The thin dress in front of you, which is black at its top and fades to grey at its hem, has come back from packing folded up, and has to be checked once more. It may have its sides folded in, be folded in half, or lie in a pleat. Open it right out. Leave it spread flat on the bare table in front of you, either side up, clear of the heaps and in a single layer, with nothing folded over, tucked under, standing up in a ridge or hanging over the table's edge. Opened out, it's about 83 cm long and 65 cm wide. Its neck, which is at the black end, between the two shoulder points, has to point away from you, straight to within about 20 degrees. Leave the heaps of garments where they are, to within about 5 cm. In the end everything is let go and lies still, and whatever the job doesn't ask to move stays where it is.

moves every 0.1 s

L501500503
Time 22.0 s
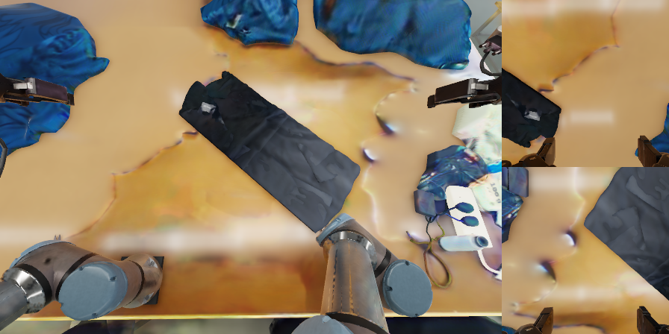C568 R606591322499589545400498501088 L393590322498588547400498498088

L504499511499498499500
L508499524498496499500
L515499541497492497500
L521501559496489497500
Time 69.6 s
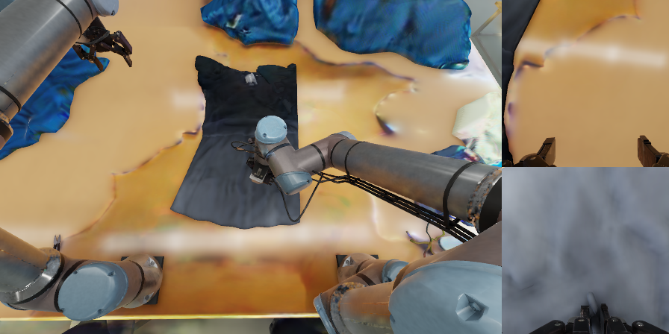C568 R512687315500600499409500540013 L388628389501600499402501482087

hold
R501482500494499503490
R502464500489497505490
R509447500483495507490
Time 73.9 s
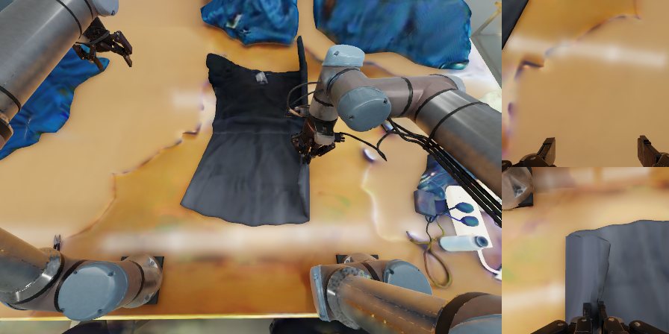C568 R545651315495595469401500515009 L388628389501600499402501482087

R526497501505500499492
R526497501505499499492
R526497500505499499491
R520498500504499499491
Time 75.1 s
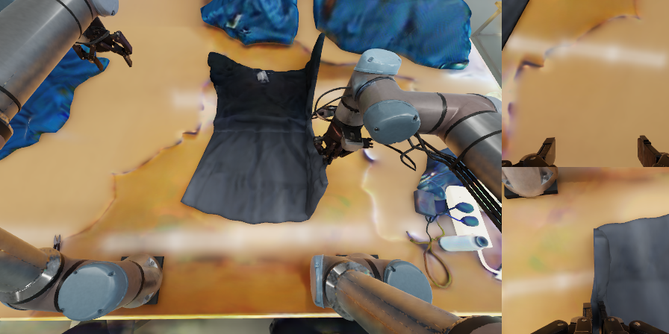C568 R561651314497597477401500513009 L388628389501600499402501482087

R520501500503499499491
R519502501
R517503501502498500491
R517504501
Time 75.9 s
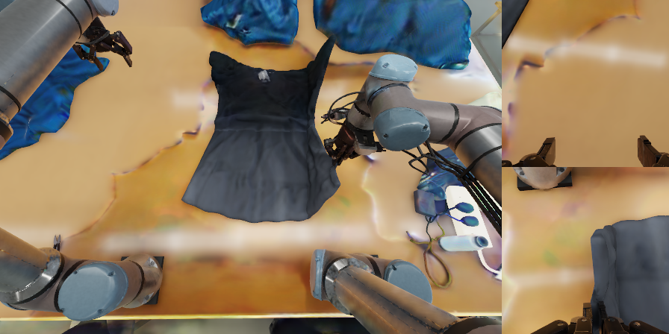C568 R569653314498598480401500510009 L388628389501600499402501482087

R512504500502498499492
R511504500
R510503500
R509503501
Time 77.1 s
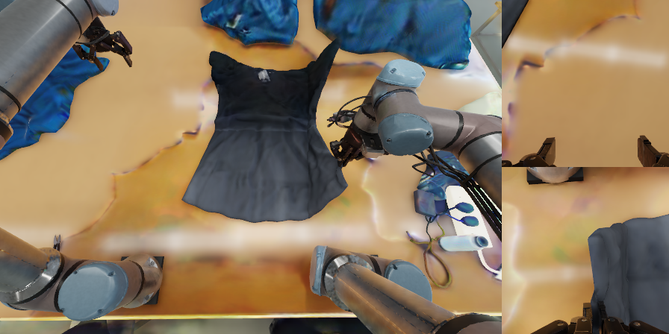C568 R574655314498598482400500508009 L388628389501600499402501482087

R505501500
R505501501
R505501501
R505501501501499500492
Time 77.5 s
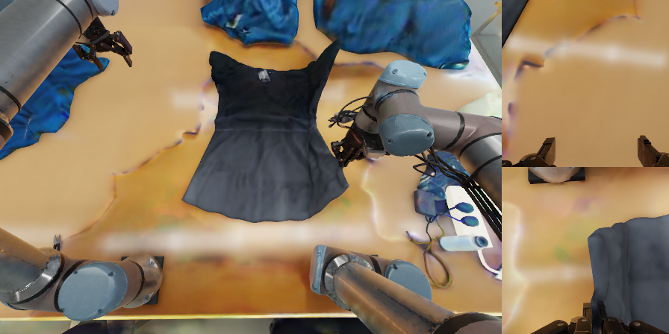C568 R575655314498598482400500508009 L388628389501600499402501482087

R505502501
R505502501
R504501501
R503500500
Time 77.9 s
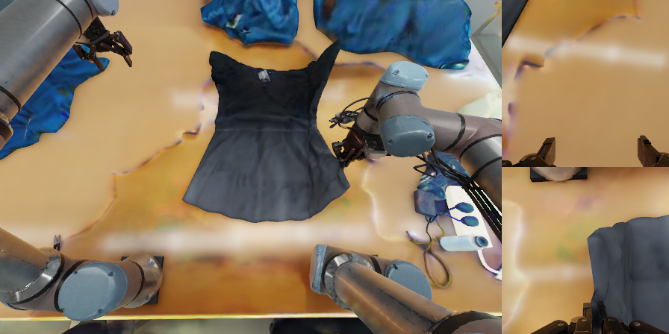C568 R576656314498598482400500507009 L388628389501600499402501482087

R502500500
hold
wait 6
R505503499501499500492
R510506498
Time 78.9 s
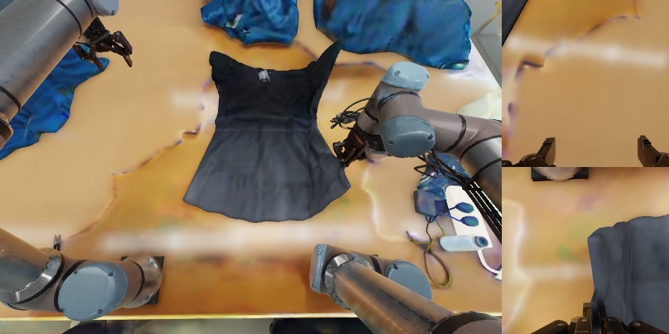C568 R577656314499599483400500507009 L388628389501600499402501482087

R515509497502498499492
R518510496502497499492
R520511496502497499492
R521512496502497499492
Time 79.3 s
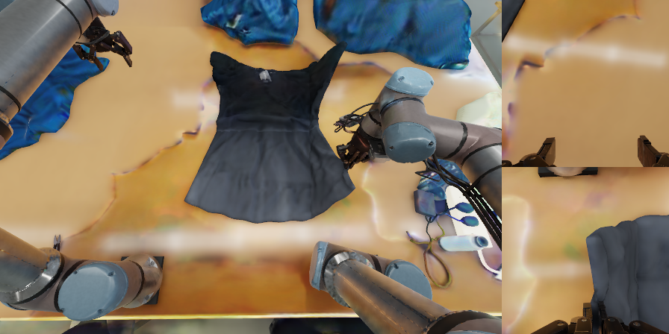C568 R581658313500599484400500505009 L388628389501600499402501482087

R520511496502497500492
R518513496502497500492
R517514496503497500492
R517516496503497500492
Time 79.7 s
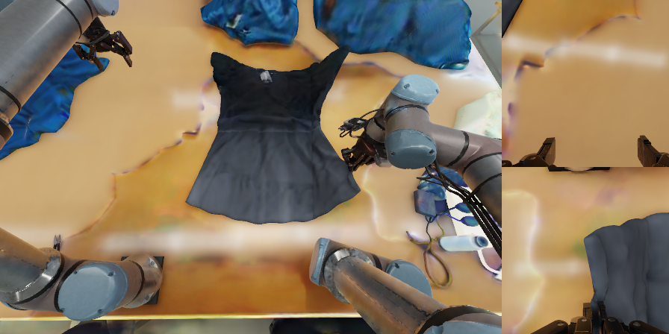C568 R586661312500599486400500502009 L388628389501600499402501482087

R517517496503497500492
R517517495502497500492
R517518495502497500492
R515516496502497500492
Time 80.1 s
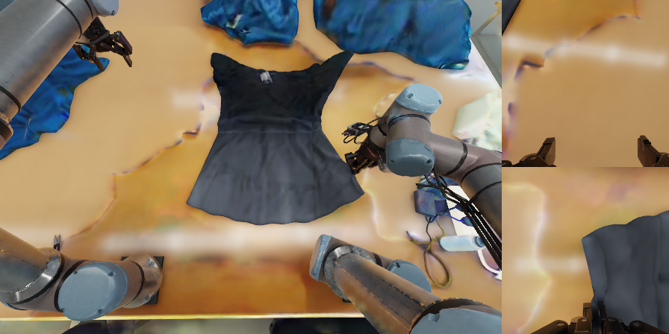C568 R590665312501599489400501500009 L388628389501600499402501482087

R513517496502497500492
R511519496502497500492
R510520496502497500492
R510522496502497500492
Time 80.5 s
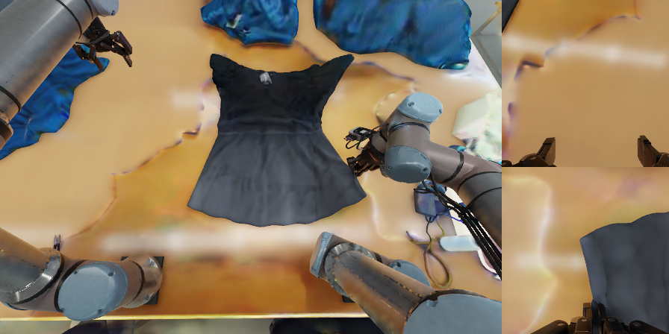C568 R593669311501600491400501497009 L388628389501600499402501482087

R509522496502497500492
R508521497502498500492
R507519497502498500492
R506518497
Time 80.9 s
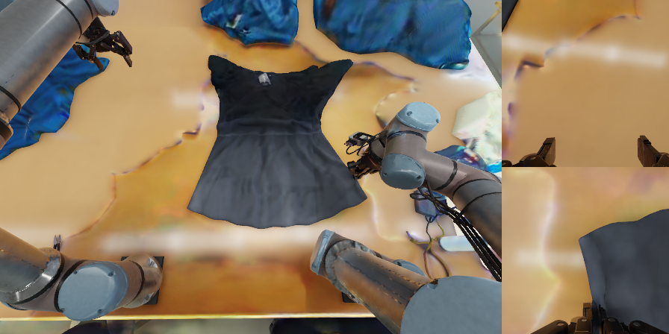C568 R595674310501600493400501495009 L388628389501600499402501482087

R504517497502499501492
R503515498
R502514498
R501513498501499501492
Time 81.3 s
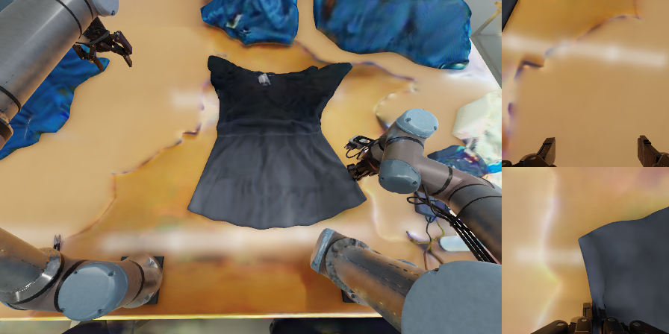C568 R596678310501600494400501495009 L388628389501600499402501482087

R501512498
R501511498
R501510498501499500492
R500509498
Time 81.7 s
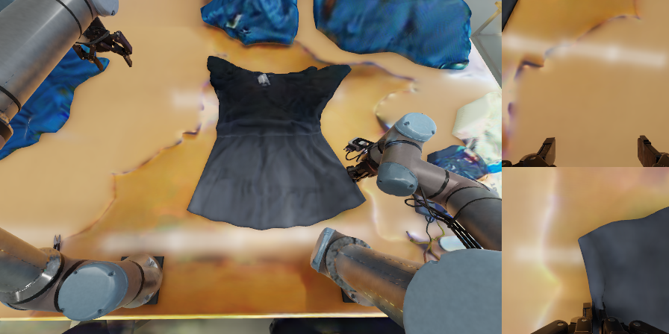C568 R597680309501600495400501494009 L388628389501600499402501482087

R500509498
R500508498
R500507499
R500507499
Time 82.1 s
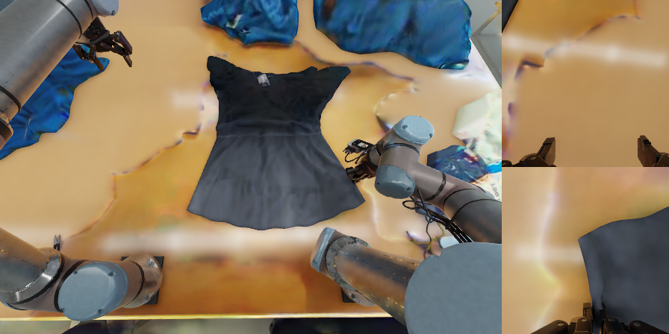C568 R597682309501600496400501494009 L388628389501600499402501482087

R500506499
R500506499
R500505499500499500492
R500505498
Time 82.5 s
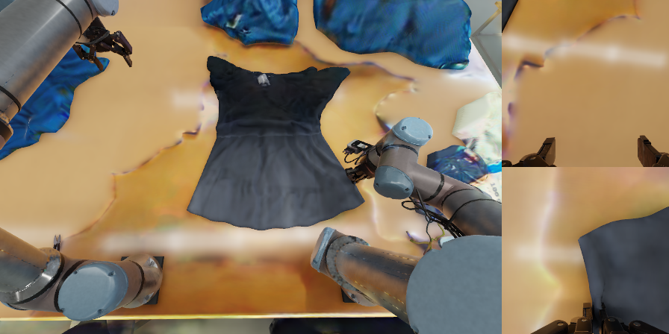C568 R597683309501600496400501494009 L388628389501600499402501482087

R500505498
R500505498
R500505498
R500505499500500501492
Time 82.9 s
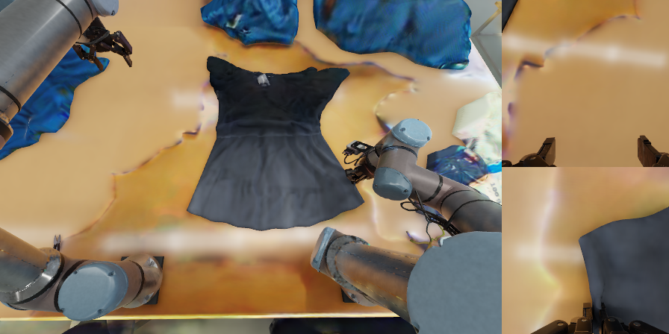C568 R597684309501600496400501493009 L388628389501600499402501482087

R500505499
R500505499
R499504499
R499503499
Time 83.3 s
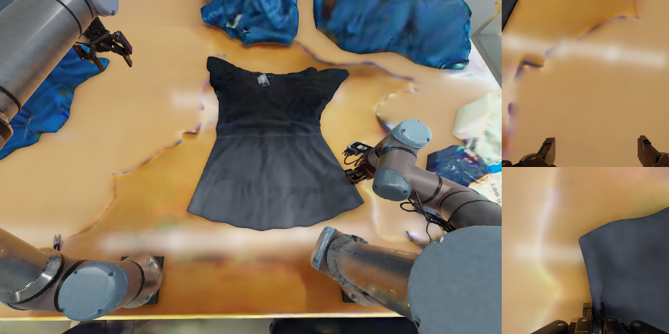C568 R597685309501600496400501493009 L388628389501600499402501482087

R499502499
R499502499
hold
hold
R499501499500499500540
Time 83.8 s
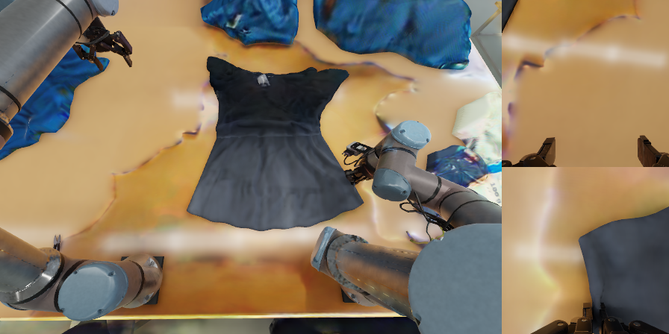C568 R597685309501600496400500493009 L388628389501600499402501482087

R500500500500499500540
R500500500501500500540
R500499500501500500540
R500499501501500500536
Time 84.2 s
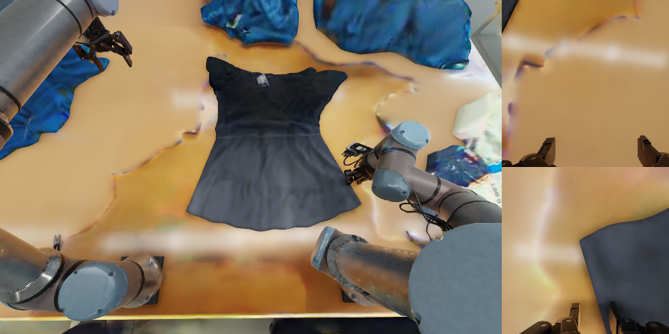C568 R597686308501600496400500493041 L388628389501600499402501482087

R501499501501500500521
R501499501500500500507
R501499500500500500506
R500500500
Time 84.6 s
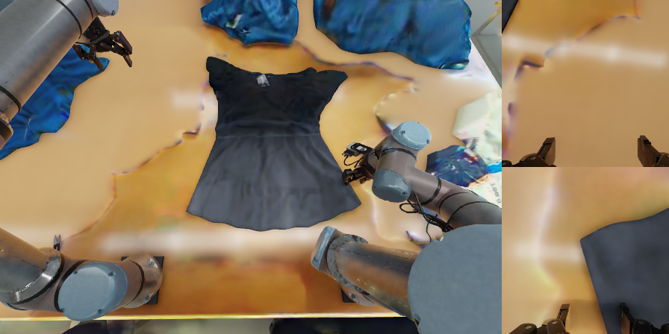C568 R597685308501600497400500493055 L388628389501600499402501482087

hold
hold
hold
hold
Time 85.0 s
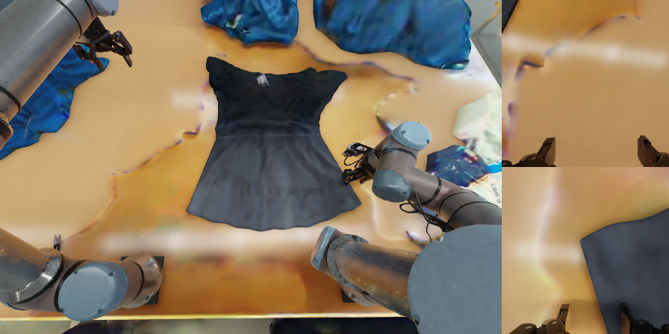C568 R597685308500600497400500493055 L388628389501600499402501482087

hold
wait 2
R499478499
R498456498
R510436501501500500533
